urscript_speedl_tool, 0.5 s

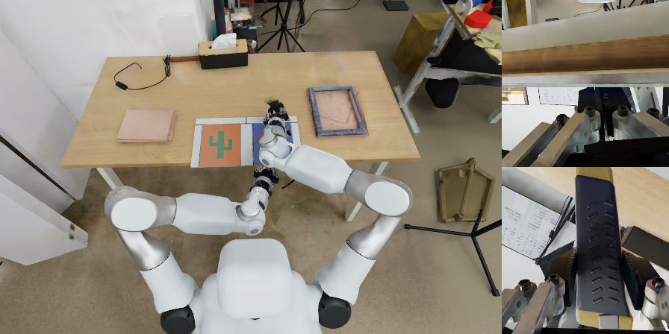R 89 789 806, 8 24 97, -90 44 -4, 37. L 74 871 608, 31 21 93, -95 0 32, 0. Camera 886, -1 84 55, 100 2 0

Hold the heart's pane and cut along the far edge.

speedl(in_tool([-0.031, 0.063, -0.005, 0.00, 0.00, 0.00]), a=5) # right
rq_move(255) # right
speedl(in_tool([0.000, 0.000, 0.000, 0.00, 0.00, 0.00]), a=5) # left
rq_move(255) # left
